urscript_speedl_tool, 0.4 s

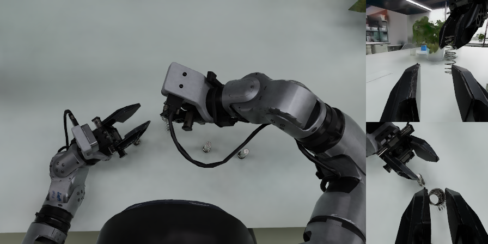R -27 546 161, -74 66 10, 24 13 96, 16. L -78 574 156, 81 -31 50, 53 0 -85, 32. Camera 718, 0 97 24, 100 0 0

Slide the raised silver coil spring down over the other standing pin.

speedl(in_tool([-0.057, -0.019, -0.006, 0.03, -0.07, -0.13]), a=5) # right
rq_move(255) # right
speedl(in_tool([-0.005, -0.002, -0.008, -0.11, -0.09, 0.07]), a=5) # left
rq_move(153) # left
